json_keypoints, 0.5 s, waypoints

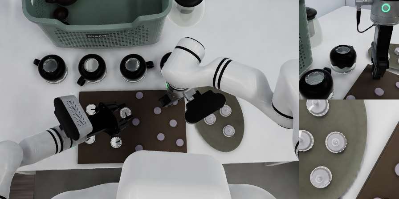R 314 -56 23, 0 0 -100, -49 87 0, 19. L 272 79 77, 40 -71 -58, -87 -49 -1, 23. Camera 71 21 1014, 24 -1 -97, -4 -100 0
{"right": {"points": [313.6, -56.2, 143.4, 323.6, -72.9, 23.4, 304.7, -39.1, 23.4]}, "left": {"points": [224.4, 164.9, 146.3, 253.4, 68.8, 77.0, 291.2, 89.8, 77.2]}}

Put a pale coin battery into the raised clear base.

{"right": {"points": [315.4, -15.8, 198.2, 314.8, -15.3, 77.1, 299.1, 13.0, 81.7]}, "left": {"points": [224.4, 165.0, 146.0, 256.3, 70.1, 77.2, 288.7, 88.2, 77.4]}}
